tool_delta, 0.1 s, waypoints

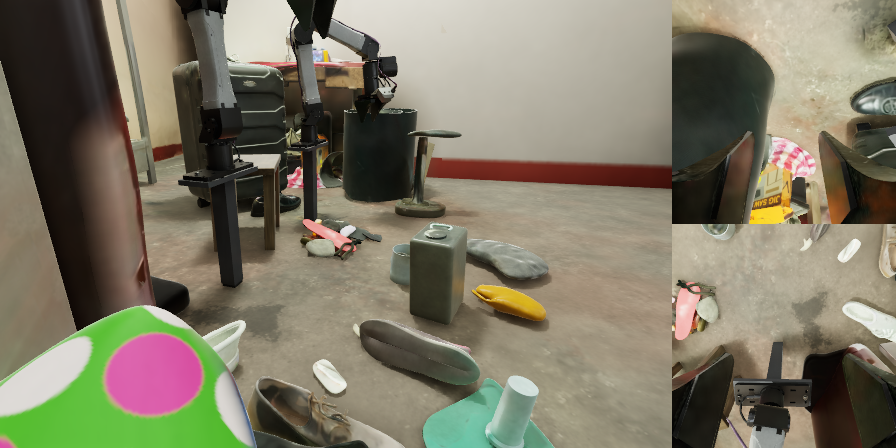R -36 -119 758, 45 88 -14, -31 1 -95, 87. L 129 92 1488, 12 99 -6, -84 7 -54, 50. Camera 490, 0 34 94, 100 0 0

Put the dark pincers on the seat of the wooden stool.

R500500500 L541543542495494517499
